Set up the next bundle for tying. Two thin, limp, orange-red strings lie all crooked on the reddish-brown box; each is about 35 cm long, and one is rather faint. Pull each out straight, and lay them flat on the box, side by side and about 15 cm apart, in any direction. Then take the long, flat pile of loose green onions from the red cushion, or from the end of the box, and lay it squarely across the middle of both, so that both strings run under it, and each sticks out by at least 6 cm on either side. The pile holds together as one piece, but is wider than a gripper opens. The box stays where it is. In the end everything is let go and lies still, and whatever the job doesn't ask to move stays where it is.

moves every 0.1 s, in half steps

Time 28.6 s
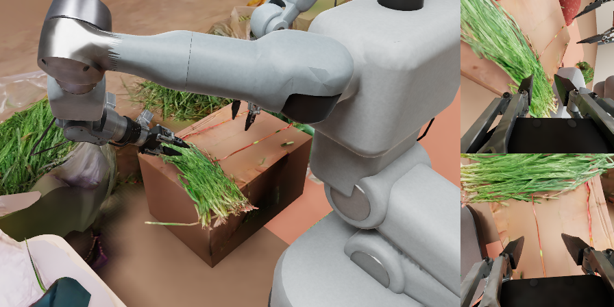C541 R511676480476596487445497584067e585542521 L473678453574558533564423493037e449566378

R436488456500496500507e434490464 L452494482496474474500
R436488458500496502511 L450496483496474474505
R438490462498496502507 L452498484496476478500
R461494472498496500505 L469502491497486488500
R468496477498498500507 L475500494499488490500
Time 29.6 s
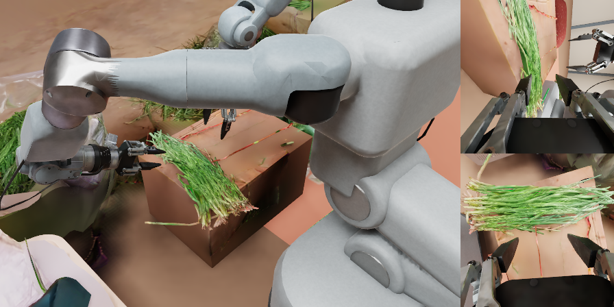C541 R493674468477596486442498581085e569543512 L459677447576540550538409514042e448577376

R485500485500498500506 L490498503499492492505e499506512
R484500483498498500505 L492502499499492492500
R483500486 L490500501501492492500
R484502483 L490500501499492492500
R486500483 L490498503499492494500
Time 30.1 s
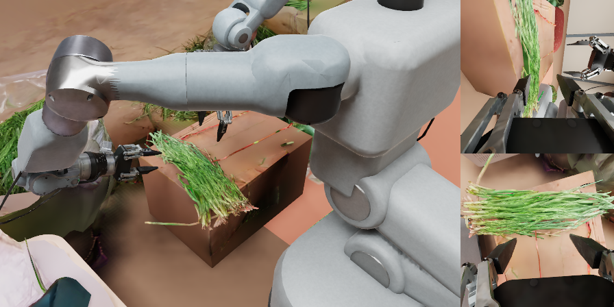C541 R490674466477596486441498581090e566544511 L457678446575536555530407520045e448580376

R491498489 L495496507
R495498492 L499494506
R497500492 L501494508
R497500490 L501494508
R497498490 L501494508
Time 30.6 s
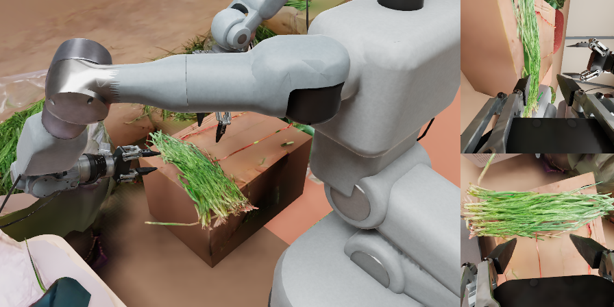C541 R489674466477596485441498581090e565544510 L456678445575536556529407521045e448580375

R497498494 L501494508
L501496506
L500496504
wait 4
R506526497 L511516505500500502500
R510552495 L521532508499500506500
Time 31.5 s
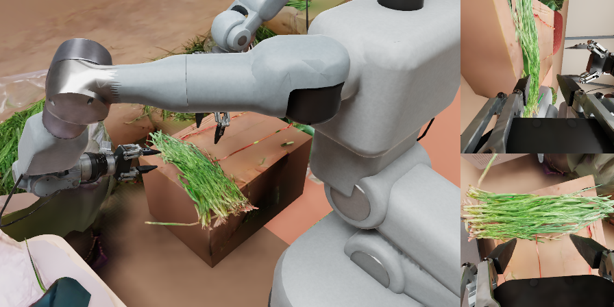C541 R489677465476596485441498581090e564546511 L457680447574536557531407519045e448581376

R517574492 L531544507
R517576492500502498500 L533544509498500504500
R514570495e492570523 L531546507
R512560495e498568524 L529536507498500504500
R509554493498504498500 L525534506497500506500
